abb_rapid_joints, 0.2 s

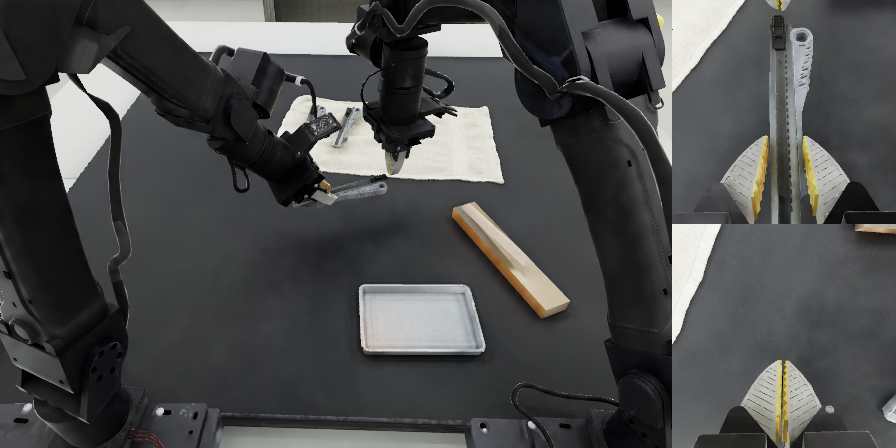R joints 30 133 115 -72 -1 91, 395 -46 87, -1 0 -100, -88 -47 1, 0. L joints -17 101 49 -5 27 36, 341 57 77, 30 -60 -74, -90 -43 -2, 22. Camera -185 19 509, 73 3 -69, 4 -100 0
T_ROB_R: MoveAbsJ [30.2,133.3,115.3,-72.4,-0.7,91.0], vmax, fine, tool0;
T_ROB_R: g_MoveTo 0.0;
T_ROB_L: MoveAbsJ [-17.3,100.7,48.9,-5.4,27.4,36.4], vmax, fine, tool0;
T_ROB_L: g_MoveTo 21.5;

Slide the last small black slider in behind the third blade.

T_ROB_R: MoveAbsJ [32.3,132.7,113.9,-71.0,-1.0,93.4], vmax, fine, tool0;
T_ROB_L: MoveAbsJ [-17.3,100.7,48.9,-5.4,27.3,36.4], vmax, fine, tool0;
T_ROB_L: g_MoveTo 0.0;
